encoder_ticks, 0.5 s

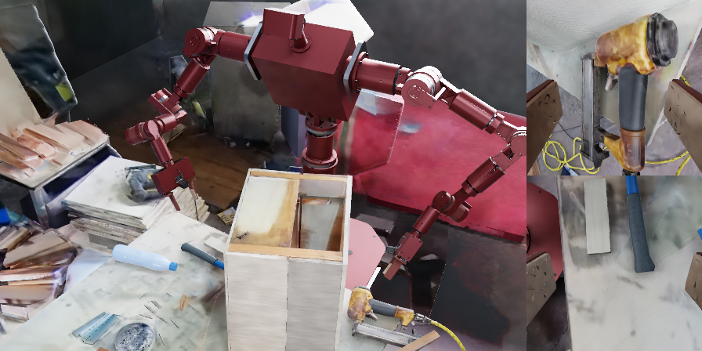R joints 144 -60 -98 -92 61 96 -61, 320 -297 183, 9 50 -86, 97 -25 -4, 74. L joints 47 21 -10 -101 64 25 -65, 281 436 136, 64 -31 -70, -77 -26 -59, 62. Camera 1680 739 1450, -73 -39 -56, -47 88 0
3682,1370,938,999,2748,3141,1357,74,2584,2291,1936,895,2772,2333,1304,62

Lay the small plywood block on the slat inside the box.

3580,1362,858,1186,2907,2881,1084,74,2588,2294,1937,900,2782,2335,1297,60
